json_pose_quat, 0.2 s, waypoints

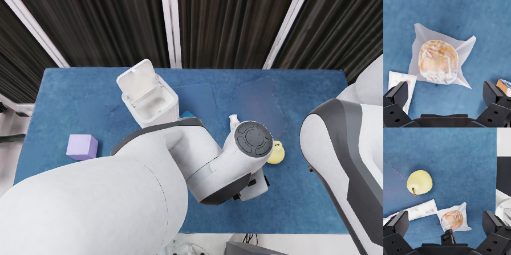R 318 -249 290, -7 2 -100, -100 -1 7, 85. L 277 -83 118, 1 -1 -100, -46 89 -1, 85. Camera 123 14 864, 36 3 -93, 10 -100 0
{"right": {"position": [0.318, -0.249, 0.290], "rotation": [0.016, 0.709, -0.705, -0.030], "gripper": 0.085}, "left": {"position": [0.277, -0.083, 0.118], "rotation": [0.002, -0.238, 0.971, -0.004], "gripper": 0.085}}

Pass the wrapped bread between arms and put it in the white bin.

{"left": {"position": [0.276, -0.100, 0.106], "rotation": [0.000, -0.225, 0.974, 0.000]}}
